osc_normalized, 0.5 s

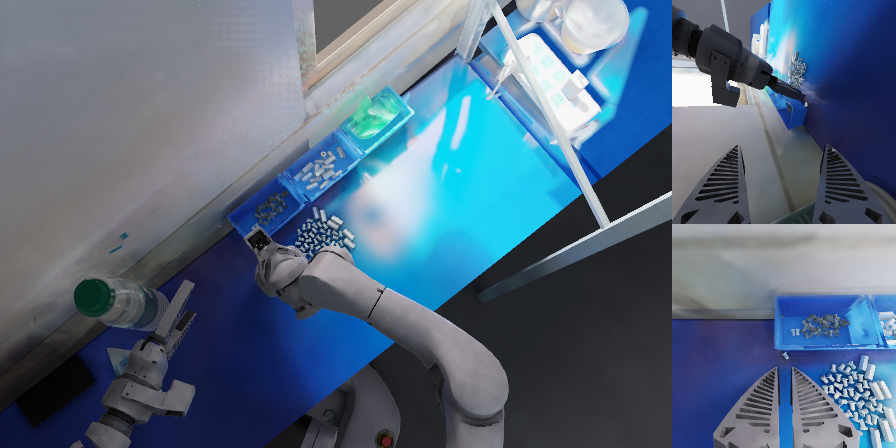R 427 161 42, 18 33 -93, 88 -47 0, 17. L 281 255 150, 93 0 -37, -37 2 -93, 119. Camera 271 -54 1393, 20 8 -98, 38 -93 0

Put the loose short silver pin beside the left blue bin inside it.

[0.038, 0.078, -0.083, -0.151, 0.081, -0.002, 0.56, 0.000, 0.000, 0.000, 0.000, 0.000, 0.000, -0.99]
